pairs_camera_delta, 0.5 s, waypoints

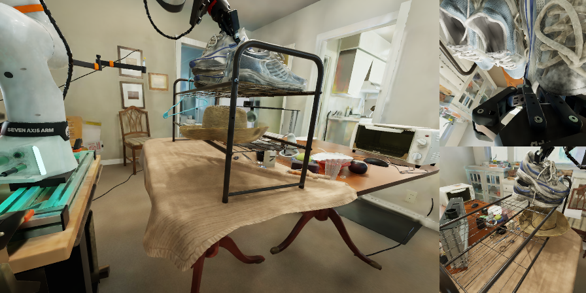R 67 -384 659, 51 85 14, -28 1 96, 11. Camera 262, 6 -97 -23

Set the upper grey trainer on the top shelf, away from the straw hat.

position x=-13 y=-51 z=+31 rotation rx=-1.1 ry=-1.1 rz=+3.7 grip=-11
